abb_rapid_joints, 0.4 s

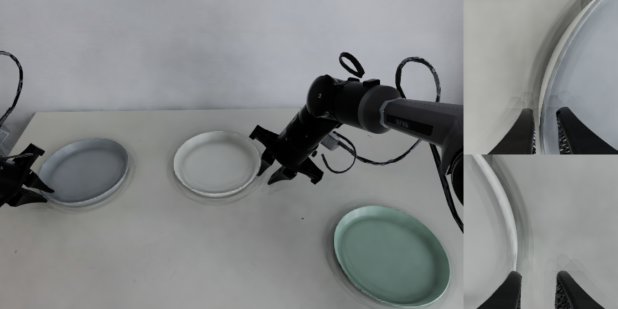R joints 21 130 -97 25 49 33, 437 -46 41, 13 42 -90, -39 -81 -43, 22. L joints 23 113 -66 -47 40 5, 400 378 26, 36 -28 -89, 72 -52 46, 17. Camera 12 10 523, 70 2 -71, 2 -100 -1
T_ROB_R: MoveAbsJ [20.6,129.8,-97.2,24.7,49.0,33.1], vmax, fine, tool0;
T_ROB_R: g_MoveTo 22.3;
T_ROB_L: MoveAbsJ [23.3,113.3,-66.5,-47.0,40.3,5.0], vmax, fine, tool0;
T_ROB_L: g_MoveTo 16.8;

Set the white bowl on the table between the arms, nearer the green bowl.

T_ROB_R: MoveAbsJ [20.5,127.4,-98.3,24.2,48.6,33.1], vmax, fine, tool0;
T_ROB_R: g_MoveTo 23.6;
T_ROB_L: g_MoveTo 17.7;
